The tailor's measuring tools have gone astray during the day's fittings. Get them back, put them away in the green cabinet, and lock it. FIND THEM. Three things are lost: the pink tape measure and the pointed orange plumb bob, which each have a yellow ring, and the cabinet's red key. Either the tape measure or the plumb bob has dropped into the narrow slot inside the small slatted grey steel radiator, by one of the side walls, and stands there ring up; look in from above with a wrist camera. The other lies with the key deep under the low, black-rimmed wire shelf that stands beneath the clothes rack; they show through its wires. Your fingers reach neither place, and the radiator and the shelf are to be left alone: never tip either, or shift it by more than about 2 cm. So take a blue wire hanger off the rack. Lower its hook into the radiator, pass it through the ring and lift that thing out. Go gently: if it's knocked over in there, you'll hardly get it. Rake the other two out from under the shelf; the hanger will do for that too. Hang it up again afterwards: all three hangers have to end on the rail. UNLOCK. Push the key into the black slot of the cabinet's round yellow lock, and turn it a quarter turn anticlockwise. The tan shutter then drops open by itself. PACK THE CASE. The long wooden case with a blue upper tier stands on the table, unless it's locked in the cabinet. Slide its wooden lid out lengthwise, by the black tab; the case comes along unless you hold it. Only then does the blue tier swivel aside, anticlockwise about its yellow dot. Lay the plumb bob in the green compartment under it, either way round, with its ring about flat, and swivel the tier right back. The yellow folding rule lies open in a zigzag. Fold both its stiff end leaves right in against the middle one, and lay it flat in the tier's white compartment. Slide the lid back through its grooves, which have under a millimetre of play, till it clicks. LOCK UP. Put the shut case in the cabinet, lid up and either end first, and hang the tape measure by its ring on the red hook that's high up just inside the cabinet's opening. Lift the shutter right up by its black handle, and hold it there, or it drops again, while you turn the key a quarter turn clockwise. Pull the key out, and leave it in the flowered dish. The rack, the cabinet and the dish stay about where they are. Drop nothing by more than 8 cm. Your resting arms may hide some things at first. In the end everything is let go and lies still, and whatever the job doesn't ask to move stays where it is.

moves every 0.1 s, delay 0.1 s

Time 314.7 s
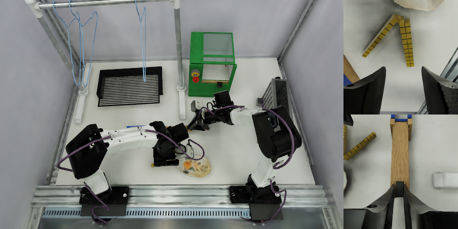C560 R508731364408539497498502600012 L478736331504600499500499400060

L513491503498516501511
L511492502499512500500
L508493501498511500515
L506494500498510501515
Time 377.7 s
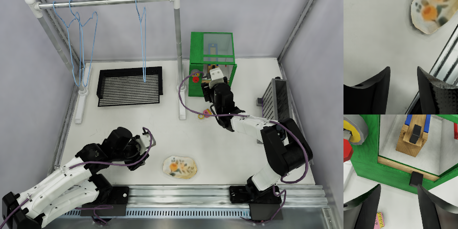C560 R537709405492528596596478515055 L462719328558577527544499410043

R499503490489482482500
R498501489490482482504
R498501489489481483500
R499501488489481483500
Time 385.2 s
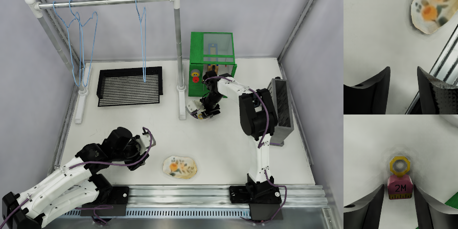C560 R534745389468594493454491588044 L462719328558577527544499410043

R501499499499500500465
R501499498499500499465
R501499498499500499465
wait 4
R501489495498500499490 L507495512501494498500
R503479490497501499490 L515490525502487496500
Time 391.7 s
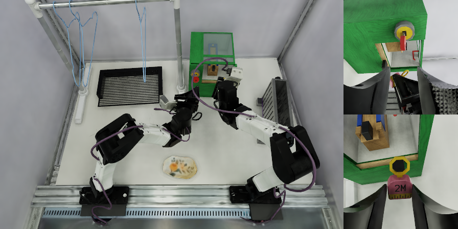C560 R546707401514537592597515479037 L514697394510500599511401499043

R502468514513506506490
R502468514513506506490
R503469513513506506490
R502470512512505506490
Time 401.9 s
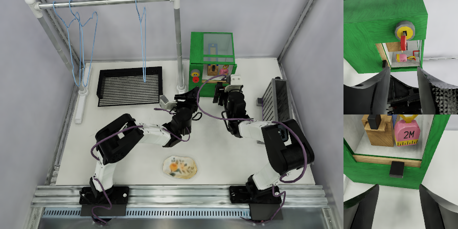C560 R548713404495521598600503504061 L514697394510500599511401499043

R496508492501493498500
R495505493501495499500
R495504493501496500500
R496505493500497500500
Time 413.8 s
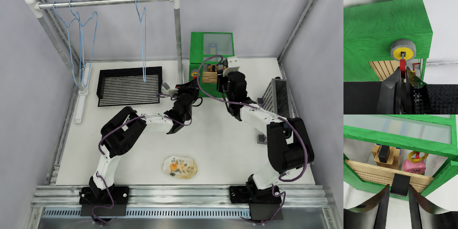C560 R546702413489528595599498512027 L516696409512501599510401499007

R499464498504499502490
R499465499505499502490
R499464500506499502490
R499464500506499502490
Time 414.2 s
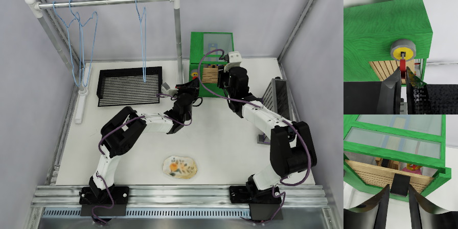C560 R546696413489528595599498512027 L516696409512501599510401499007

R498463501507499502490
R498468501507499502490
R498473501507499502490
R498477501507499502490
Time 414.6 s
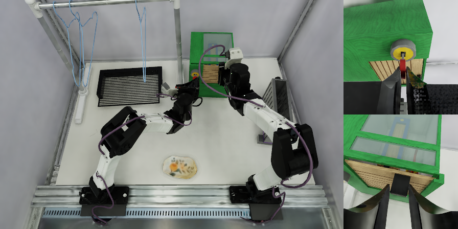C560 R546692413489528595599498512027 L516696409512501599510401499007

R498477501507499502490
R498477501507499503490
R498478501507499503490
R498480501507499502490
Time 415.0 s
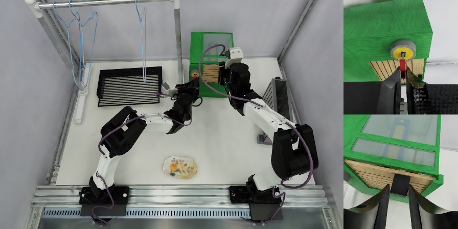C560 R546691413489528595599498512027 L516696409512501599510401499007

R499483501506499502490
R499487501505499501490
R499487501505500501490
R499487501505500501490
R499487501505500501490
R500488501505500501490
R500488501505500501490
R500488501505500501490
R499488501505500501490
R500488501505500501490
R500489501504500501490
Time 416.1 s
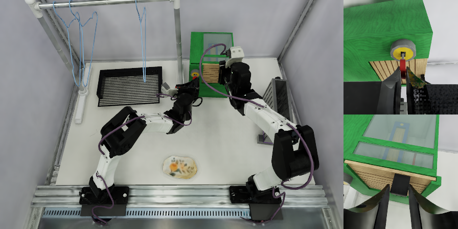C560 R546690413489527596599499511027 L516696409512501599510401499007

R500489501504500501490
R500489501504500501490
R499489501504500501490
R500489501504500501490
R500489501504500501490
R500489501504500501490
R499489501504500501490 L500501500501499508493
R499489501504500501490 L500501500502500516493
R500489501504500501490 L500500500502500523493
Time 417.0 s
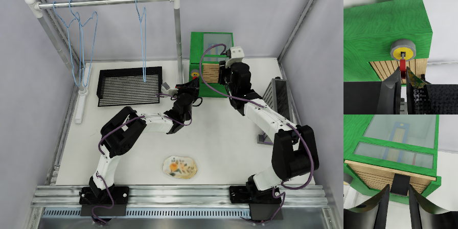C560 R546690413489526596599499511027 L516696409512500599513401499007

R500489501504500501490 L500500500502500528493
R500489501504500501490 L500500500502499530493
R499489501504500501490 L500500500502499532493
R499489501504500501490 L501499501502499532493
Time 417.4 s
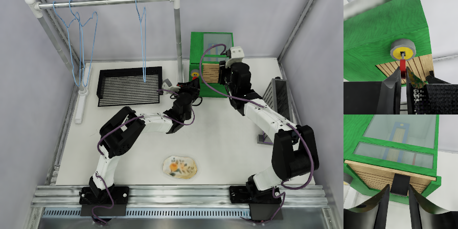C560 R546690413489526596599499511027 L516696409513500599531405496007

R500489501504500501490 L501499500502499533493
R500489501504500501490 L501499501502498533493
R499489501504500501490 L501499501503498533493
R499489501504500501490 L502498501503498533493
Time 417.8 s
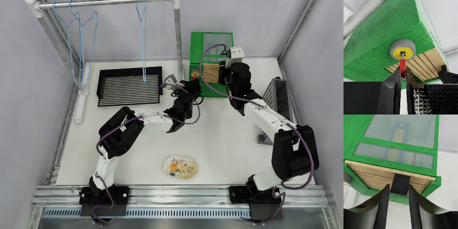C560 R546690413489526596599499511027 L516696409514500599559420492007

R500489501504500501490 L502498501503499532493
R500489501504500501490 L502498501503499532493
R500489501504500501490 L502498501503499532493
R499489501504500501490 L503498500503499532493
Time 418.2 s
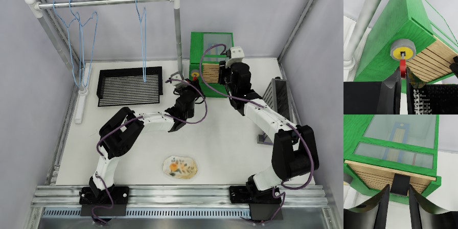C560 R546690413489526596599499511027 L516695409514501599577438490007

R499489501504500501490 L503497500503498531493
R500489501504500501490 L503497501503498531493
R500489501504500501490 L504498501503498530493
R500489501504500501490 L504499501503498530493
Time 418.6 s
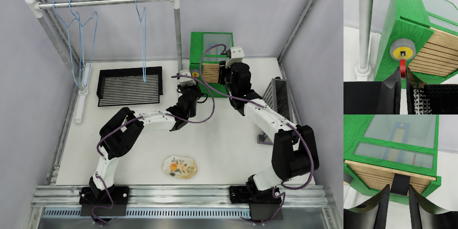C560 R546690413489526596599499511027 L516695409515503599594467487007

R499489501504500501490 L504499501504498529493
R499489501504500501490 L505499501504498529493
R500489501504500501490 L505499501504498529493
R500489501504500501490 L505499501504498529493
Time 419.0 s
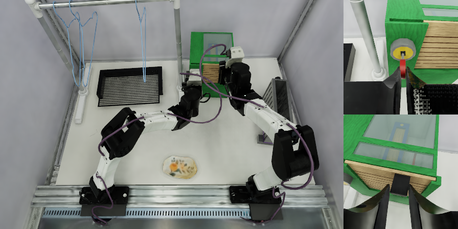C560 R546690413489526596599499511027 L516694409514504599599496486007

R500489501504500501490 L506499501504498529493
R499489501504500501490 L506499501503499521493
R500489501504500501490 L505499501503499514493
R500489501504500501490 L505498501502499509493
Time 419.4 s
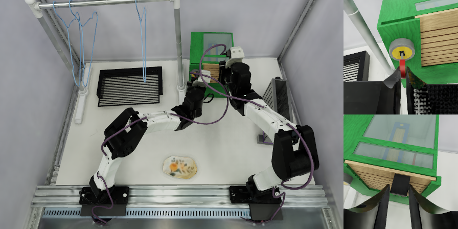C560 R546690413489526596599499511027 L517694409513504599598517486007

R499489501504500501490 L505498501502499506493
R499489501504500501490 L505498501502499505493
R500489501504500501490 L504498501501499505493
R500489501504500501490 L504498501501499504493
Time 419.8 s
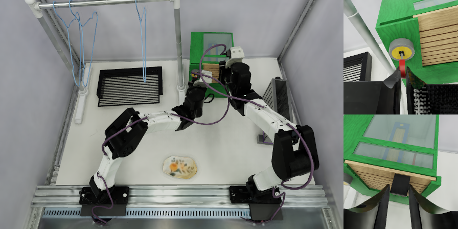C560 R546690413489526596599499511027 L517694409512504599597522487008

R499489501504500501490 L504498501
R500489501504500501490 L504498501
R499489501504500501490 L504498501
R500489501504500501490 L504498501
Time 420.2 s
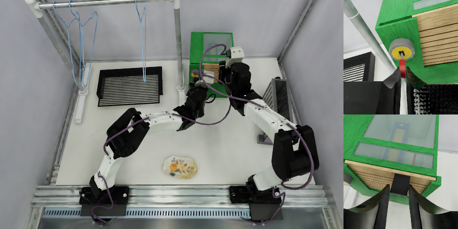C560 R546690413489526596599499511027 L517694409510504599596525489008

R500489501504500501490 L504498501
R499489501504500501490 L504498501
R499489501504500501490 L503498501
R500489501504500501490 L503498501
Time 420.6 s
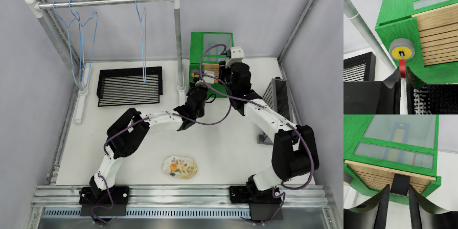C560 R546690413489526596599499511027 L518694409510504599596526489008

R500489501504500501490 L503498501
R499489501503500501490 L503498501
R499489501504500501490 L503498501
R500489501504500501490 L503498501
R500489501504500501490 L503498501
R500492501503500501490 L502498501500502494493
R500496501503500501490 L502498501500502489493
R500499501503500501490 L502498501500502485493
R499502501503500501490 L502498501499502481493
R499502501 L502498500499502481493
R499505501 L502498500500502484493
R500508502 L503498500500503486493
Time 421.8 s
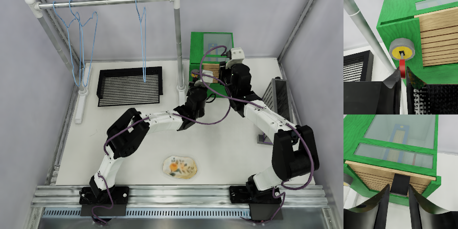C560 R546689413489523597599500511027 L517694409509504600597520491008

R499509502 L502498500500503488493
R499509502 L502498500500503488493
R499509502 L502498500500503488493
R499509502 L502498500500503488493
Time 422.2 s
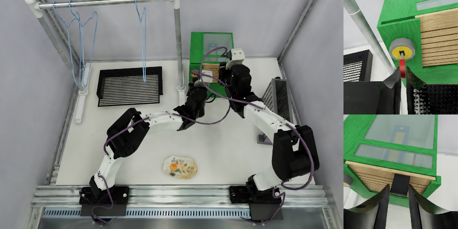C560 R546689413489522597599500511027 L517694409509504600598519491008

R499509502 L502498500500503488493
R500509502 L502498500500503489493
R500508502 L502498500500503489493
R499508502 L503498500500503489493
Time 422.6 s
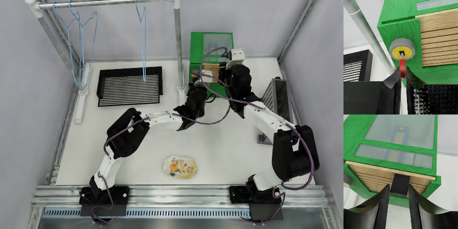C560 R546689413489521597599500511027 L517694409509504600598519491008

R499508502 L502498500500503489493
R500508502 L502498500500503489493
R499508501 L502498500500503489493
R499508501 L502498500500503489493
R500508501 L502498500500503489493
R499507501 L502498500500503489493
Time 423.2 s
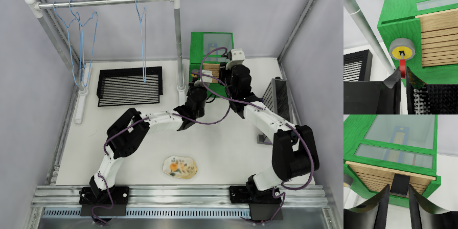C560 R546689413489521597599500511027 L517694409509504600598518491007

R499508501 L502498500500503489493
R499507501 L502498500500503489493
R499507501 L503498500500504489493
R499505501 L502497497500503489493
R500504501 L501497495500503489493
R500503501 L500497492500503489493
R499504501 L500497489500503489493
R499504501 L499497486500502489493
R499504501 L499496483500501490493
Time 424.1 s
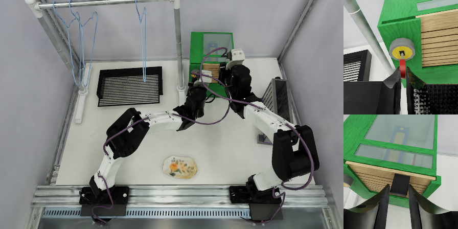C560 R546689413489521597599500511027 L517695409510503599598517490007

R500504501 L498497477500501490493
R500504501 L495497472500499491493
R499504501 L495499463498500493493
R499504501 L495501453497499495493
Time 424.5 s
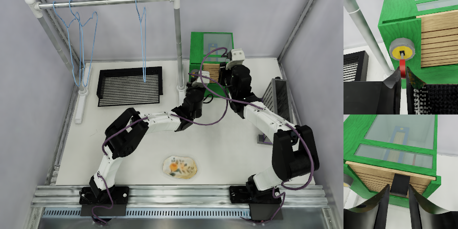C560 R546689413489521597599500511027 L517695409513502599598513487007

R499504501498499499514 L496506441494500500493
R500504502 L498511429491500505493
R500504502499500499525 L501517417489503510493
R501515499493500499514 L501517426490502510493
